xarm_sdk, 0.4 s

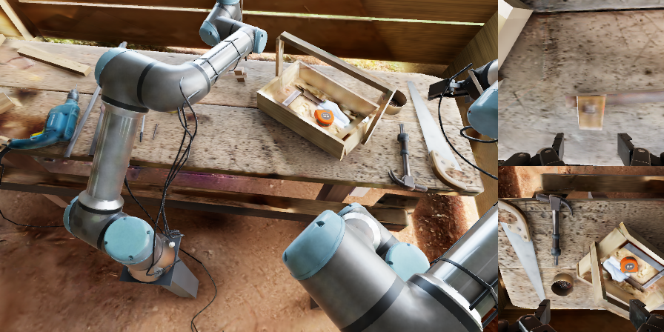R 381 -423 431, 50 0 -86, 0 100 -1, 88. L 840 167 128, 21 -9 -97, 1 100 -9, 62. Camera -180 44 963, 50 3 -86, 9 -100 2
right.set_servo_cartesian([381.1, -423.4, 431.1, -179.6, 30.2, -179.5])
right.set_gripper_position(850)
left.set_servo_cartesian([839.6, 167.4, 128.2, -174.8, 11.9, -179.6])
left.set_gripper_position(598)

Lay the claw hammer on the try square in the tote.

left.set_servo_cartesian([841.3, 172.4, 125.2, -175.0, 11.9, -178.9])
